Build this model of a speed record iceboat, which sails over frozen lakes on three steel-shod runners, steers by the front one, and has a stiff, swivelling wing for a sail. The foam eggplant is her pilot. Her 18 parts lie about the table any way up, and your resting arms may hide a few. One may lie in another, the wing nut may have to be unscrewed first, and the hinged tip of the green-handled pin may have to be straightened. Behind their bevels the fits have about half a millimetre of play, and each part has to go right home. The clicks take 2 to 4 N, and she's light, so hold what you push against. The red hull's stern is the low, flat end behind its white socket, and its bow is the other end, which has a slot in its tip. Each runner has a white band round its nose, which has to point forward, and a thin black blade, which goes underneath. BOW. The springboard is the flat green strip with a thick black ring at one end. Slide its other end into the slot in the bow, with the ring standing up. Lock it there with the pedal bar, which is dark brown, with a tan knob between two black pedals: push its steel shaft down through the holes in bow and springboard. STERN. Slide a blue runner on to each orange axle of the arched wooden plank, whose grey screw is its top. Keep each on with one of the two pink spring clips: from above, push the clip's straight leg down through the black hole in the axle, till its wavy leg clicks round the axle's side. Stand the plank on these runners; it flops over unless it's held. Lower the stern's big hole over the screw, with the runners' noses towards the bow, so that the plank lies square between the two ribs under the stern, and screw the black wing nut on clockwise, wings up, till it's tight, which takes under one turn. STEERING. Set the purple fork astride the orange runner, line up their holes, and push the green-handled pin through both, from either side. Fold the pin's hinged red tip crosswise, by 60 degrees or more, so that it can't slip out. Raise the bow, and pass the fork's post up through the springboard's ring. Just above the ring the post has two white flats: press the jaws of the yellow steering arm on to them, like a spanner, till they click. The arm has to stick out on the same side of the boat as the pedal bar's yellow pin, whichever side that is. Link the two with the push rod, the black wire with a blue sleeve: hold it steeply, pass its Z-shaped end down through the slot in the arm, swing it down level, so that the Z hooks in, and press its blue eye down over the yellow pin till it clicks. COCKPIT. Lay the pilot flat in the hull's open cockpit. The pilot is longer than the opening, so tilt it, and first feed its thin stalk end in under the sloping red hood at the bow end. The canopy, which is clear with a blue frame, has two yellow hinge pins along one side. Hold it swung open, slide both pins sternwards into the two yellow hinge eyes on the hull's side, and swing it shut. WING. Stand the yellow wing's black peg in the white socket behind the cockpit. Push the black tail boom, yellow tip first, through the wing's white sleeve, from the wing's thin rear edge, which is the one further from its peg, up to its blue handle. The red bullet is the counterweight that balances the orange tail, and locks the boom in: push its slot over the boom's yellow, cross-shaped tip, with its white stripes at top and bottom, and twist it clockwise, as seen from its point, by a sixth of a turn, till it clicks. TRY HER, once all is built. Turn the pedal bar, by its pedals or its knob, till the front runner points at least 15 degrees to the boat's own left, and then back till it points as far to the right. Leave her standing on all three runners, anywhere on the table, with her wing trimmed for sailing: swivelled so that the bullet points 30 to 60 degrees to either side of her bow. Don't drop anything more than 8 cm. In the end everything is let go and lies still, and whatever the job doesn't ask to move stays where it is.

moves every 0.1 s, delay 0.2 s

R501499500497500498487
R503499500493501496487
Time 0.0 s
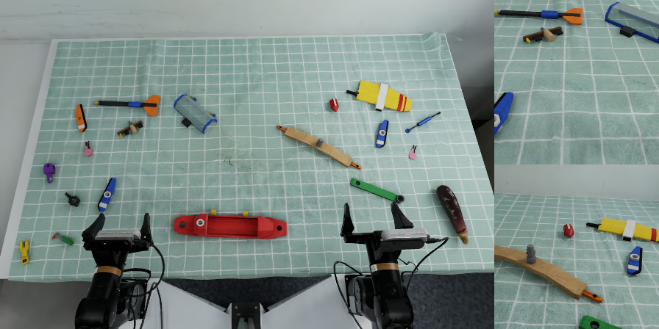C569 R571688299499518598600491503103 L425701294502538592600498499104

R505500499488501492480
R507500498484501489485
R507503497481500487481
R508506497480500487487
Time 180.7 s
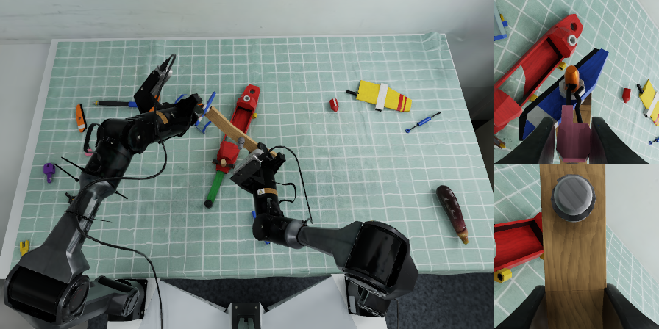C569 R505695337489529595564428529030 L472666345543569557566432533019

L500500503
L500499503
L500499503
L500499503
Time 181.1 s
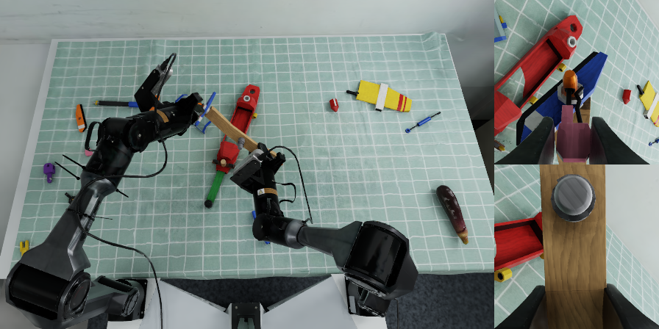C569 R505695337489529595563428529030 L472666346544569558566432532019

L501499502
hold
hold
hold
hold
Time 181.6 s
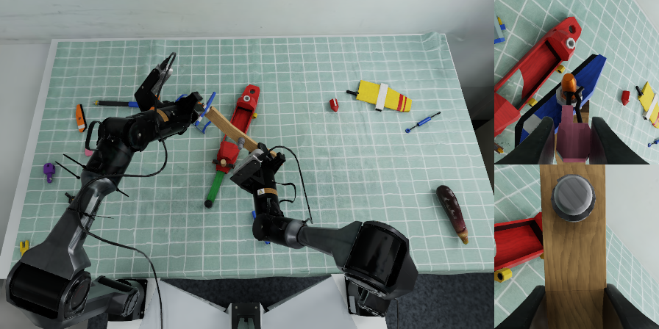C569 R505695337489529595564428529030 L472666346544569558565431532019

L500501503
L500502505
L501503507
L500505509
L499505509500500500500
R498500499 L498506510
L498506510500500500500
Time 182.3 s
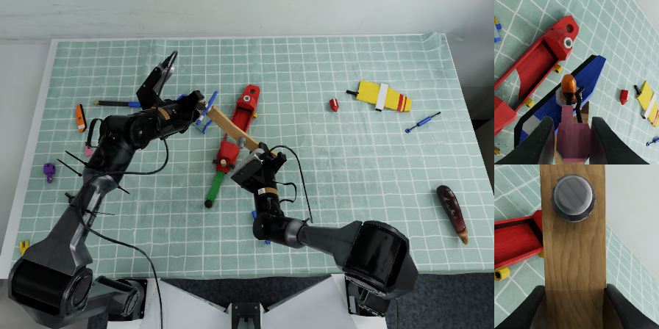C569 R506696338490529595564429528030 L473666348545569558565431532019

L499504506
L499502504
L498502503
L498502503
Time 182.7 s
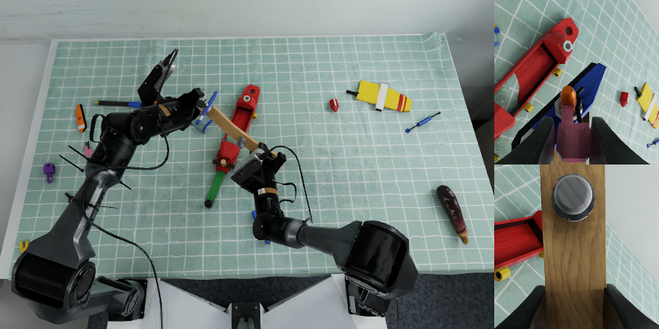C569 R506696338490529595564429529030 L473667350545568557565431531019

L498502503
L498502503
L498502503
L498502502
L498501501
L498501501
hold
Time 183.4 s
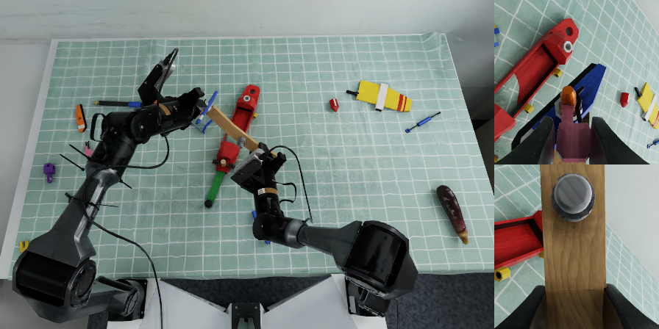C569 R506696338490529595564429529030 L473668350545569557565431531019

L499500500
L500500499
L500500499500500499517
L500500499500500499517
L500500498499500500510
R505501502 L503501494
R506501502 L504502493
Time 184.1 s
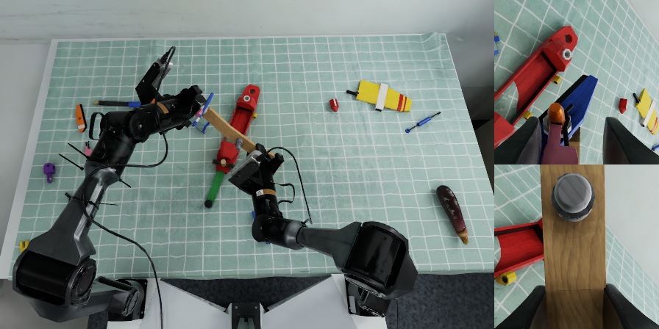C569 R504695337487528595563428530030 L472667352544567559564430531035

R505501502 L503501494
R505501502 L503501495
R504501502 L502500496
R503501501 L502499497
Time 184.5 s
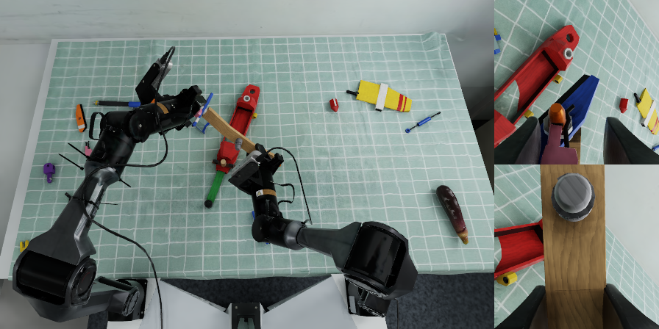C569 R504695337487528595563428530030 L472668351544568558564431532035

R502501500 L501499498
hold
hold
hold
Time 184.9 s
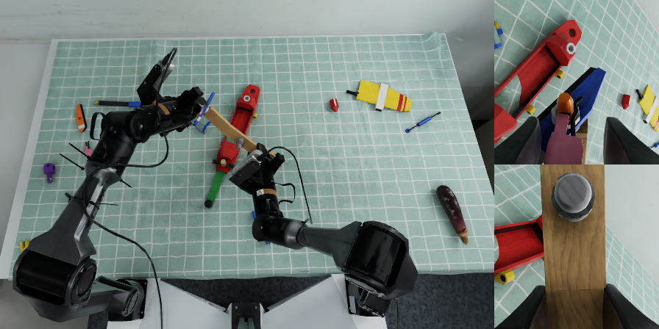C569 R505695337488529595563428529030 L473668350545569557565431533035

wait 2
R509495506499501498490 L497495497
R517490513497502496490 L495491493
R522485522495500497490 L493485488
R521482527494497499490 L492480484500501500500
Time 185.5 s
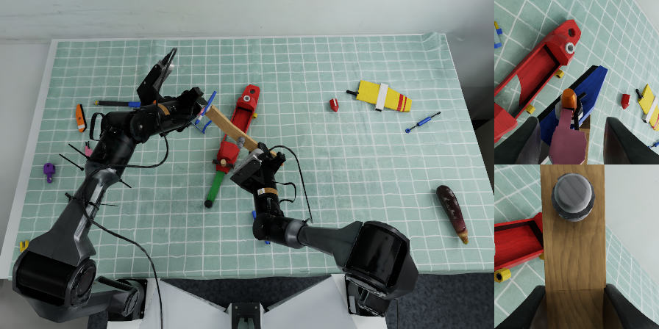C569 R508694339491530595562427529030 L473667349545569557565431532035

R517480529494495500490 L491478482
R519473533495488501490 L501470473500503500500
R522467535495483501490 L512463464499505500500
R524470525495482500490 L522472461497506500500
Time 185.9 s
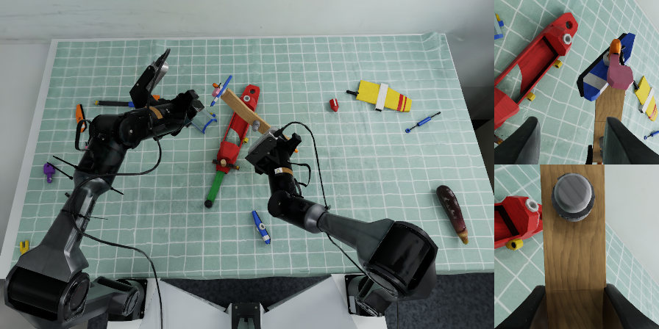C569 R517689349490537592562430535030 L471660343546569556566431531035

R523475513494483497490 L527484462495506501500
R523480505494484495490 L527495464493506502500
R514487501496488496490 L518499477494504502500
R517491494495491495490 L518504478494503502500
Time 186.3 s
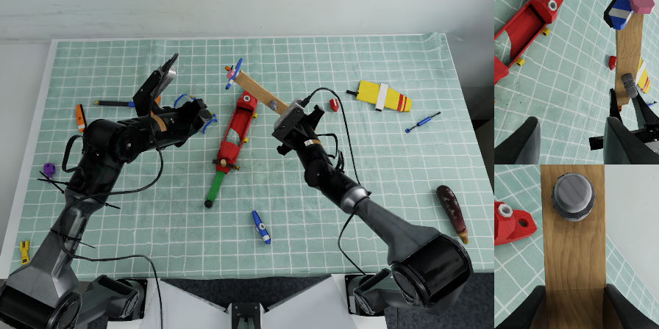C569 R526682356477543587556433548030 L479653332549571551568432529035

R523493489493492494490 L522509477493504503500
R530492485492493492490 L527514473491505503500
R522494488493494493490 L520512481493504503500
R521495484493497493490 L519518482492503504500
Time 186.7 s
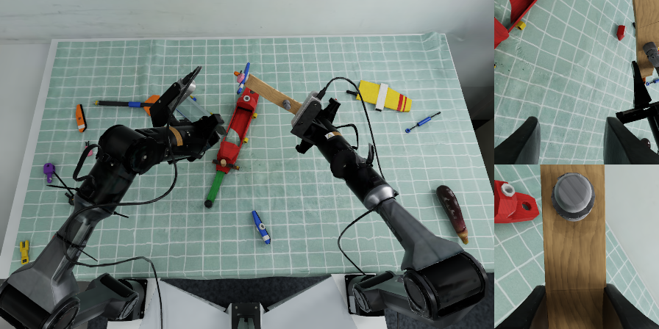C569 R536679354471551581546433558030 L487654321550576541571437530035

R524496480493498492490 L522523482491503506500
R529496476492499491490 L525528478490504507500
R522497482494500493490 L519523484492503505500
R518496478496500493490 L517525485492503506500
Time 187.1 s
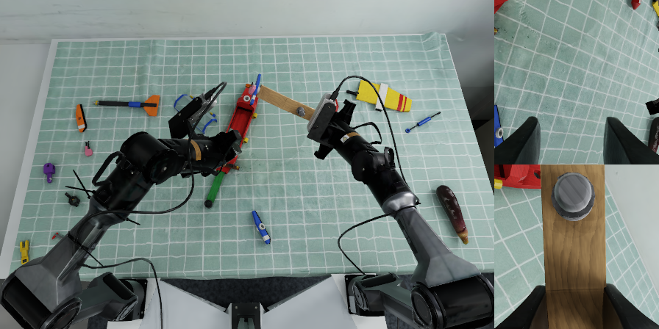C569 R544678349473558577538433564030 L493658315549581533575442531035

R516492474498501492490 L518530483491503507500
R518490469499501491490 L520536479490504509500
R514495475498501493490 L515530484492503508500
R507496480499500495490 L512533484492502509500
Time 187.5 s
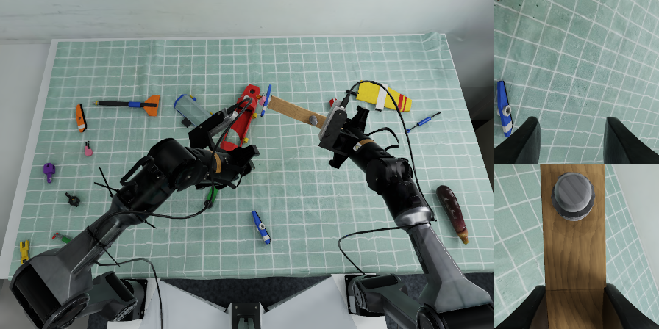C569 R551674341479562575531431566030 L501666307545586523580450532035

R501495483501500497490 L512537483491502510500
R497493483503499498490 L513542480490502511500
R496494487502499498490 L509535485492502509500
R497498492 L507537486492502510500
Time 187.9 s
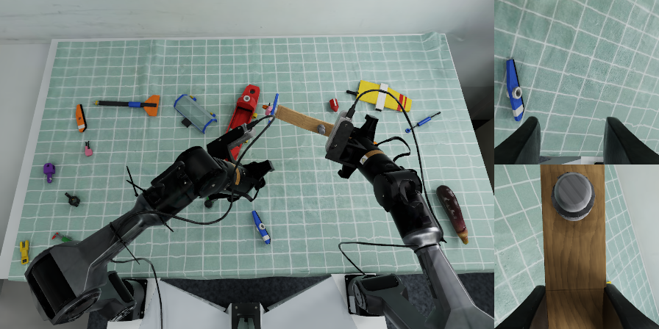C569 R553672335483562577528428564030 L506675302538591515585459533035

R498501496 L506541485491502511500
R498502497 L506547483490502513500
R498502498 L503538487492501511500
R498502498 L501539489492501511500
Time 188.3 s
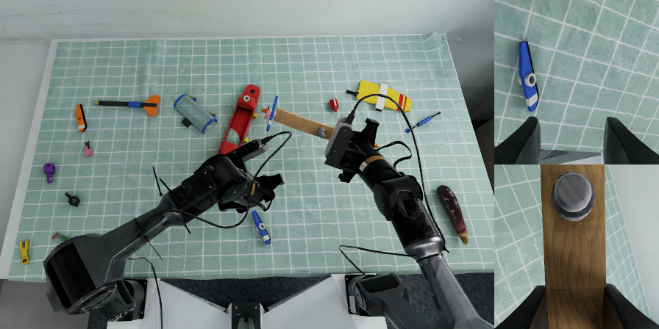C569 R553670334483561578527427563030 L509686297530595506589470534035

R499502498 L499542490492500511500
L497549489491500513500
L497540491492500511500
L495537494492500509500
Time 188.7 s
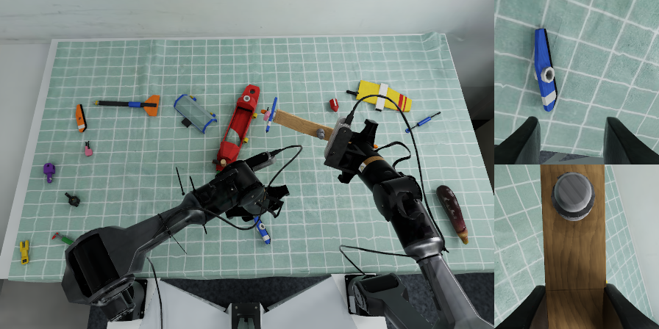C569 R553671333483562577527428564030 L510696294521598500592480534035

L494534496493499508500
L493533497493499508500
L494530497493499507500
L495526498494499505500
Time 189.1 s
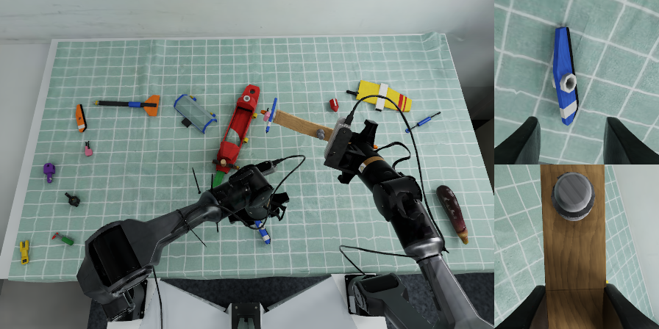C569 R553671333483562577527428564030 L509707292511599493593492535035

L495522498495499505500
L496516499496499503500
L497514499497499502500
L497514499497499502500
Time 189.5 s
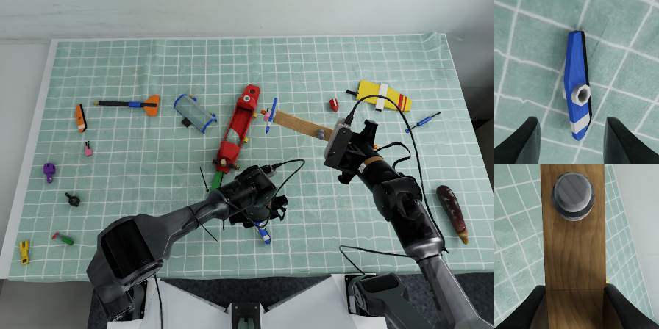C569 R553671333483562577527428564030 L508713291507599489593498536035

L497516498497499502500
L497517498497499502500
L497517498498499502500
L497514499
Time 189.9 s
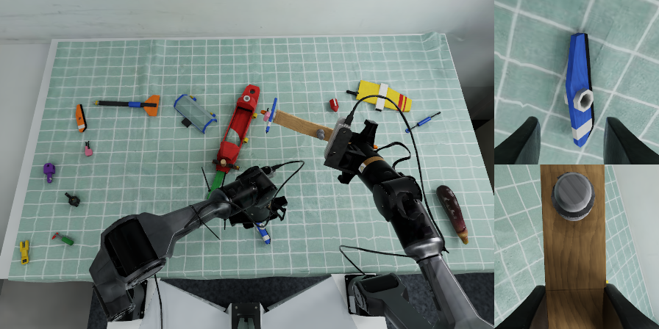C569 R553671333483562577527428564030 L508715291506599488593499537035

L498511499
L498509499
L497508499
L497508499
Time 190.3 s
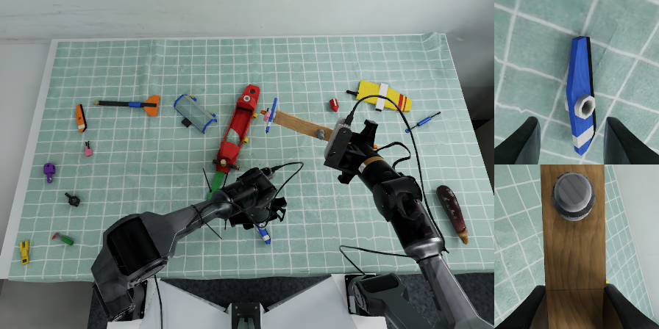C569 R553671333483562577527428564030 L508716291506599488593499537035

L497508499
L498507499
L499504499
hold
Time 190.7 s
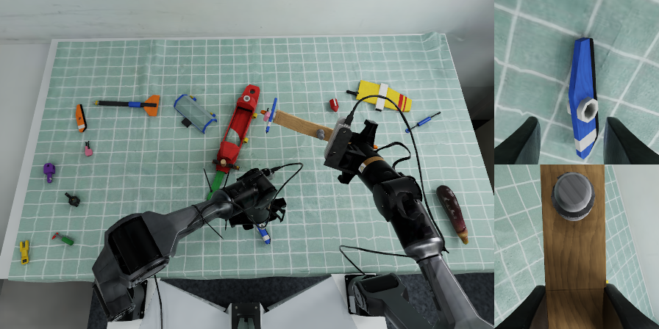C569 R553671333483562577527428564030 L507718291505599487593500537035

hold
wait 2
L500497500501504499500
L500494500502508498500
L500490500503514496500
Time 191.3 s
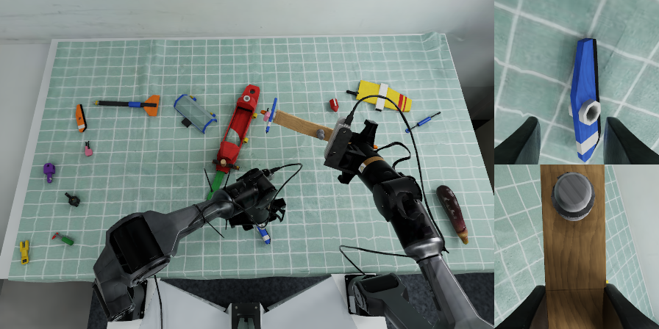C569 R553671333483562577527428564030 L507719291505599486593501537035

L501486499505519495500
L501484499507521494500
L501484500507522494500
L502486499508523494496
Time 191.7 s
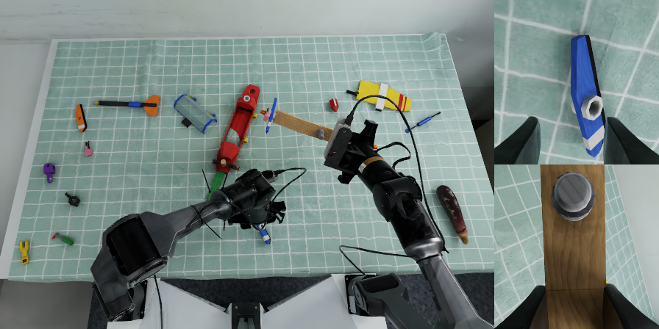C569 R553671333483562577527428564030 L506717291506599488598496521035

L502487499508524495500
L502489499509524495500
L501489499509523495500
L501490499509523495500
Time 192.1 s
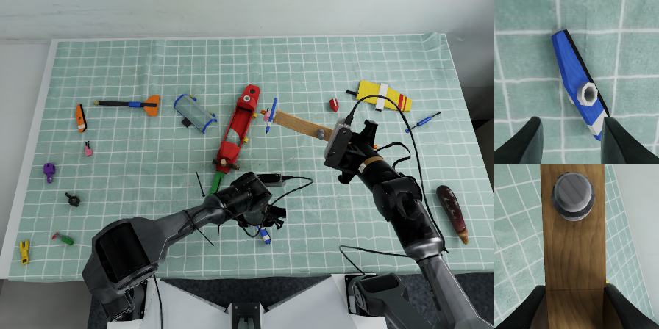C569 R553671333483562577527428564030 L506714290509599492599490495032

L502490500509523495500
L503491500509524495500
L503492499509524496500
L503493499510524496500
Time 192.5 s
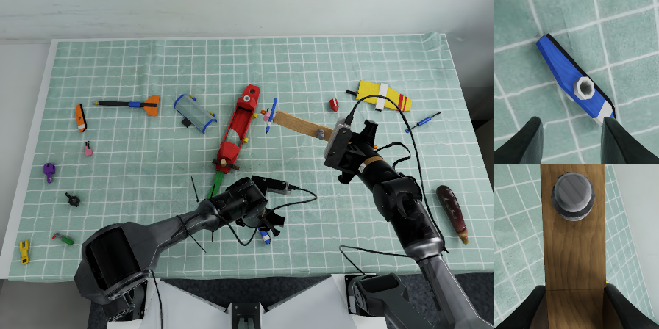C569 R553671333483562577527428564030 L506713290513599496595487470032

L503493499510523496500
L503493500510523496500
L503494500510523496500
L504495500510523496500
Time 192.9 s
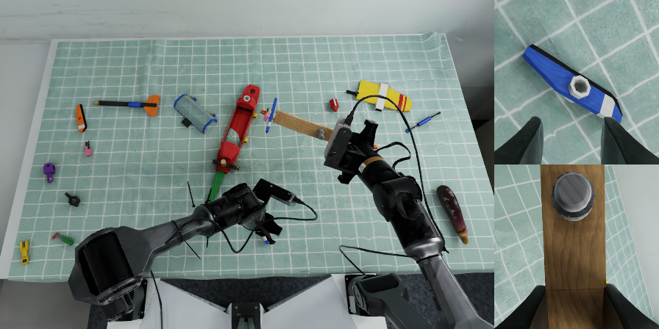C569 R553671333483562577527428564030 L506713289515599501584487447032

L505496499510524496500
L505497499511524497500
L505498499511523497500
L506500500510520497500
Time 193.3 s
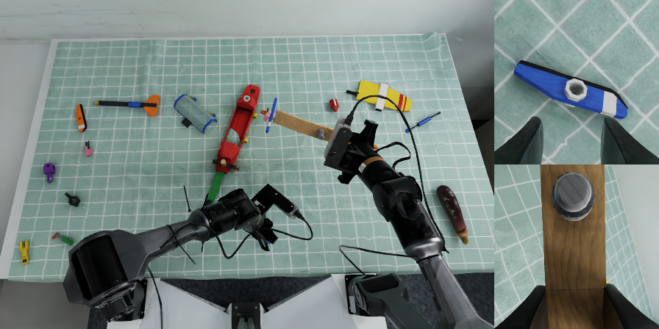C569 R553671333483562577527428564030 L506714289519598504567490427032

L507502501509517497500
L507502501507514497500
L506502502505509498500
L506503501504506498500
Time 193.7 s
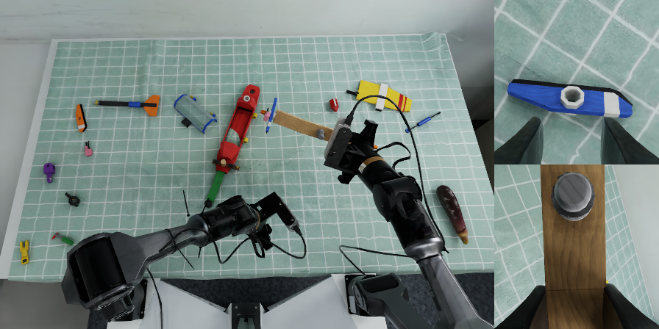C569 R553671333483562577527428564030 L507716289522597508552496415032

L505505501503504499500
L504506501502503499500
L503504500
L503501500
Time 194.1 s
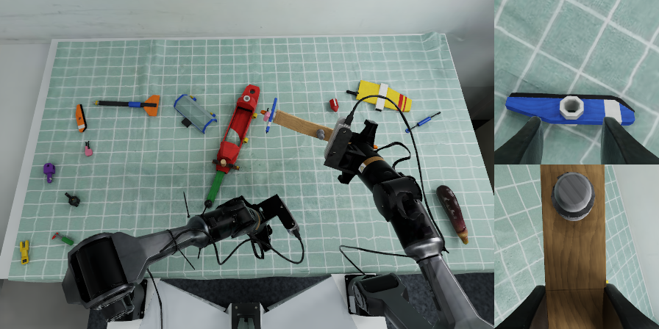C569 R553671333483562577527428564030 L508717289524597509548497413032

L503499500
L502499500
L502499500
L502499500
L502499500
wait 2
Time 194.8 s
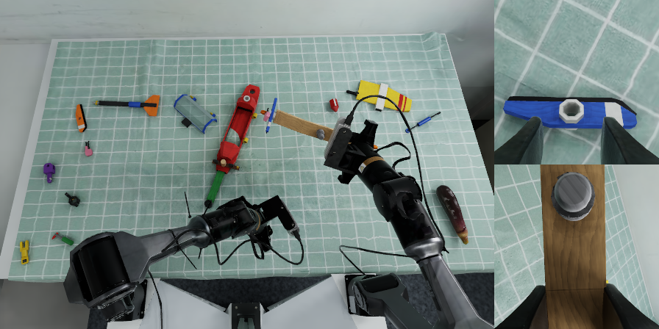C569 R553671333483562577527428564030 L509718289524597510547497412032

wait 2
L502503501500500501500
L502507502
L504512502500501502500
L505513503
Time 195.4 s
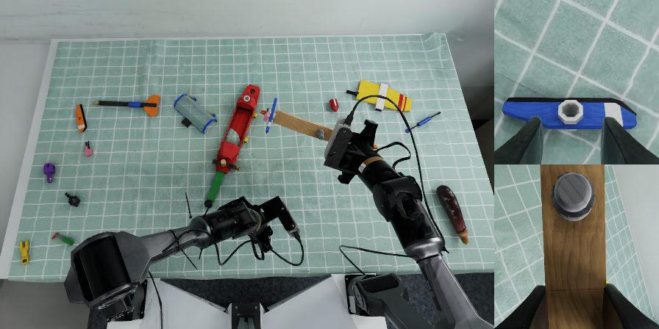C569 R553671333483562577527428564030 L509719289523597510547498412032

L505512503
L505506503501500500500
L504505503
L504505502
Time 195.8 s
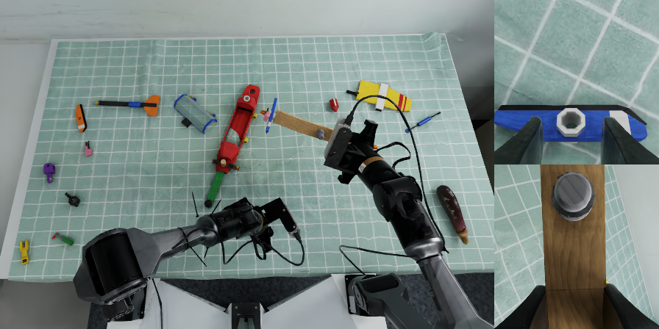C569 R553671333483562577527428564030 L509724290521597510546499411032

L505506502
L504505502
L504504502
L503504502
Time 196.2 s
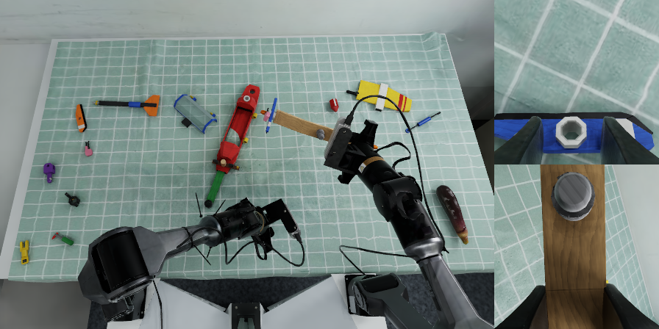C569 R553671333483562577527428564030 L510726290521597510545499411032

L502503502
L502501501
hold
hold
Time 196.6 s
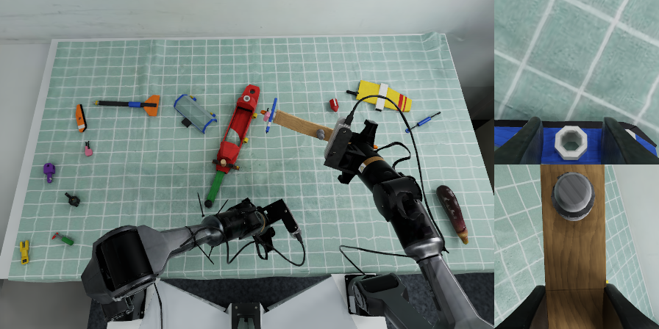C569 R553671333483562577527428564030 L511727291521597510545500411032

L501500501500499500476
L501500501500499500476
L501499501500499500489
L501499501500499500491
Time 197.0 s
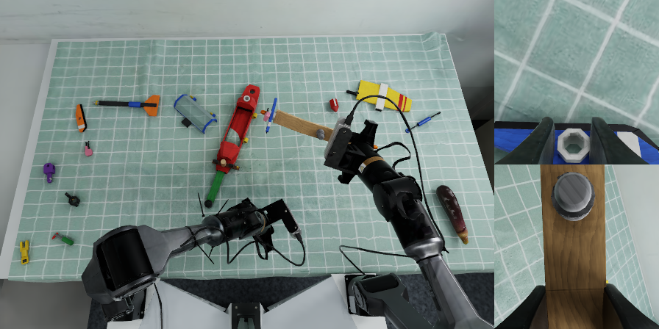C569 R553671333483562577527428564030 L511727291521597510545500411017

L500500500500500500491
L500499500500500500491
hold
hold
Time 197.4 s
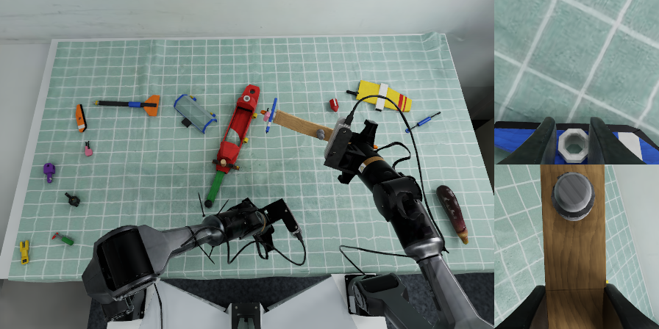C569 R553671333483562577527428564030 L511727291521597510546500411017

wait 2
L500496500
L500492500
L500489500
L499487500
L499489500
L500491500
L500493500
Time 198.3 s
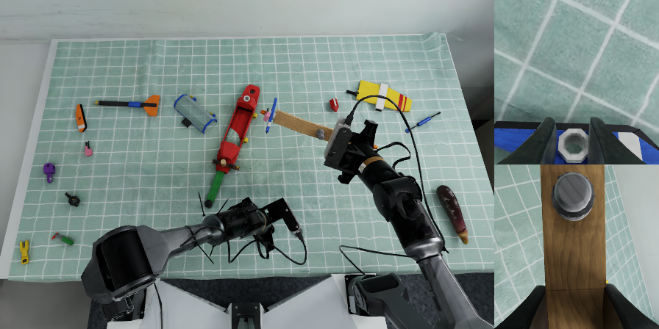C569 R553671333483562577527428564030 L511725291520597510546499411017

L500494500
L501494500
L501494500
L501495500
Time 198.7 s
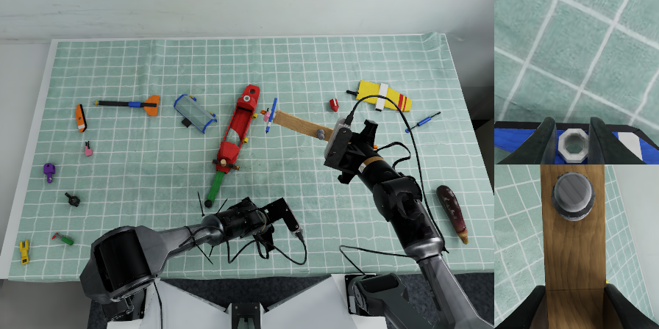C569 R553671333483562577527428564030 L511725291520597510546500411017

L500497500
hold
hold
hold
